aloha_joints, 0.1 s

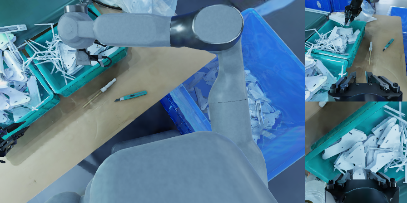R joints 45 84 -74 79 -10 3 -70, 590 112 111, 46 6 -89, 16 98 15, 25. L joints 27 50 34 -120 -84 -11 53, 290 361 181, 51 -57 -64, -75 -67 0, 21. Camera 109 -25 857, 23 -6 -97, -23 -97 0
[0.466, 0.869, 0.598, -2.101, -1.468, -0.200, 0.921, 0.24, 0.779, 1.459, -1.283, 1.380, -0.175, 0.052, -1.216, 0.29]

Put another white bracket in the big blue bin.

[0.466, 0.869, 0.598, -2.101, -1.468, -0.200, 0.921, 0.25, 0.783, 1.461, -1.280, 1.381, -0.172, 0.058, -1.218, 0.06]
